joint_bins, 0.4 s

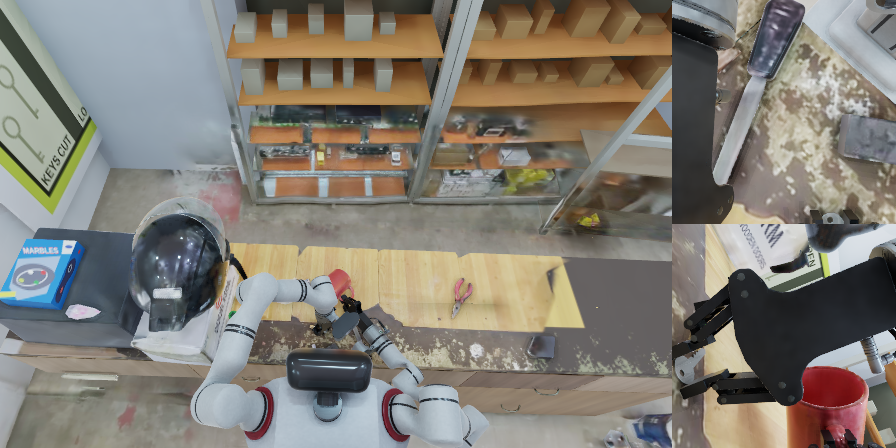R joints -3 109 -133 -81 -167 22 115, 393 -39 83, 79 61 -10, 28 -20 94, 10. L joints 82 95 -7 67 70 56 -113, 310 22 11, 0 -1 -100, -68 73 -1, 20. Camera -138 -9 1342, 55 0 -83, 2 -100 1

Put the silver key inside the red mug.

128 128 128 128 128 128 128 0 125 122 126 134 126 131 126 55
